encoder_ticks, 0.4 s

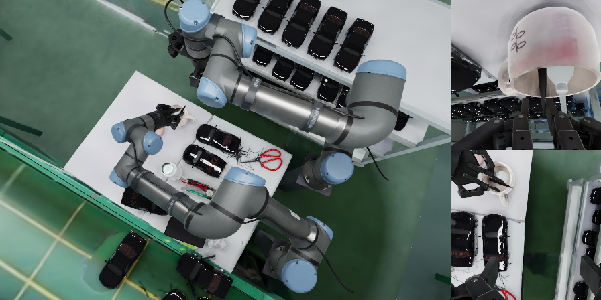R joints -86 -103 -72 -96 90 3, 590 -298 357, 0 -1 -100, 0 -100 1, 87. L joints -97 -144 -54 -94 44 -61, 693 -205 90, -35 -68 -64, 89 -46 0, 21. Camera 352 75 1212, 7 -18 -98, -92 -40 0
1074,881,1231,960,3073,2087,87,945,407,1433,974,2554,1351,21

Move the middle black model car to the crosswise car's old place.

1074,881,1231,960,3073,2087,87,954,418,1454,936,2555,1371,22
